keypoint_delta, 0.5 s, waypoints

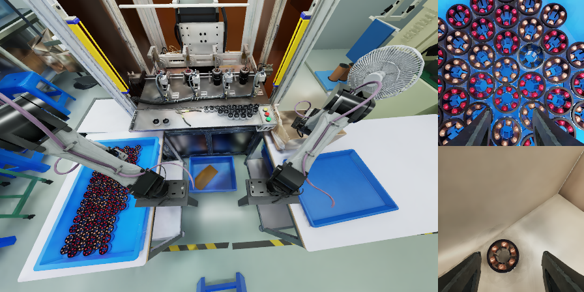R 542 639 514, 39 64 66, 86 1 -51, 52. L -539 621 235, -50 83 24, 43 0 90, 34. Camera 565, 1 88 47, 100 -1 0

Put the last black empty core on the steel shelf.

R500500500496500502504500497 L450512551499500496504501503
